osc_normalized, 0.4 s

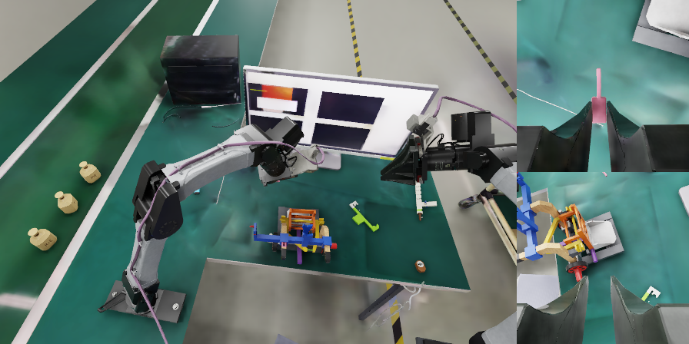R 355 -162 280, 8 92 -38, 96 -17 -23, 21. L 367 130 168, 35 -24 -90, -91 -31 -27, 13. Camera -141 80 869, 60 11 -79, 18 -98 0

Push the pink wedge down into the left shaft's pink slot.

[0.000, 0.000, 0.000, 0.000, 0.000, 0.000, 0.53, -0.313, 0.049, 0.261, 0.325, -0.056, -0.334, 1.00]
